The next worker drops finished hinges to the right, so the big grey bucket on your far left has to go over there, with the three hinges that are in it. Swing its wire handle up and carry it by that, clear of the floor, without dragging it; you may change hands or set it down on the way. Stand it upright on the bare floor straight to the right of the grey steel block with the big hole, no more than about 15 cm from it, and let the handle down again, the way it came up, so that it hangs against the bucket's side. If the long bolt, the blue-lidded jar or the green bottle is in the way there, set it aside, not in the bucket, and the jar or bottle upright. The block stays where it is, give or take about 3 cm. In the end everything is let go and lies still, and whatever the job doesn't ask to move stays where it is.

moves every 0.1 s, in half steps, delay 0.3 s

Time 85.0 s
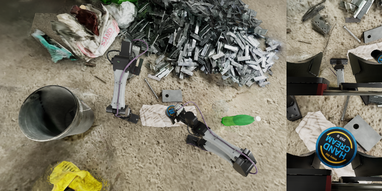C575 R560742282440556557570501572083 L486689345517588544594499465087

R475490447506484507490
R473492441506482507490
R461488426506476507490
R471486446505482509490
R477488448505486509490
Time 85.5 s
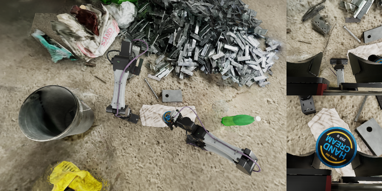C575 R552742270431556546556500583083 L486689345517588544594499465087

R478490442505484509490
R469490426505478509490
R475484447505484511490
R477486453503486512490
R477492446503484512490
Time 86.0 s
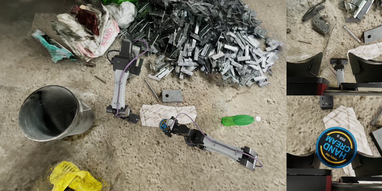C575 R545744255425557533540500592083 L486689345517588544594499465087

R471496433503478512490
R470506427503476512490
R469516434504478513490
R474512451502484514490
R477518471502492516490
